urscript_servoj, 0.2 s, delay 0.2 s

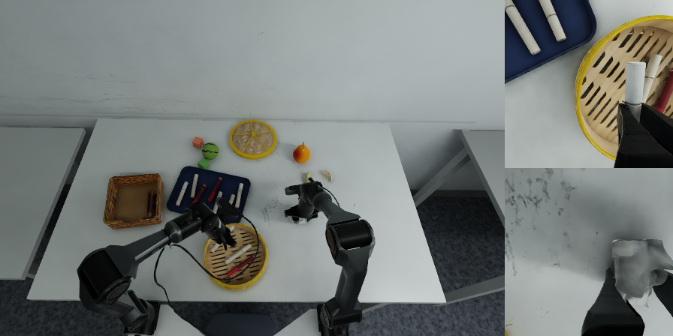R joints 11 111 -66 0 49 2, 335 -229 18, -1 0 -100, 18 -98 0, 44. L joints -45 91 -64 -3 55 -6, 224 55 121, 10 -17 -98, -62 -78 7, 14. Camera -103 -31 1045, 54 -1 -84, 1 -100 2
servoj([0.1887, 1.9394, -1.1532, -0.0022, 0.8606, 0.0390]) # right
rq_move(144) # right
servoj([-0.7891, 1.5935, -1.1118, -0.0509, 0.9623, -0.1115]) # left
rq_move(219) # left

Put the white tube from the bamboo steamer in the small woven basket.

servoj([0.1942, 1.8538, -1.1680, -0.0004, 0.8468, 0.0661]) # right
rq_move(255) # right
servoj([-0.5999, 1.5611, -1.2653, -0.1598, 1.1046, -0.1432]) # left
rq_move(255) # left
